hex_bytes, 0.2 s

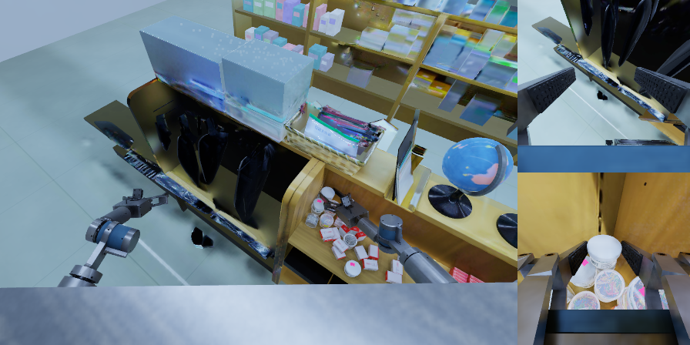R 294 898 582, -27 48 84, 93 -8 35, 57. L -406 803 519, -2 68 74, 100 -1 3, 92. Base. Camera 1016, 0 79 61, 100 1 0

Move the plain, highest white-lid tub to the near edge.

80B8048048028037F87B180080080080080080003D800800800
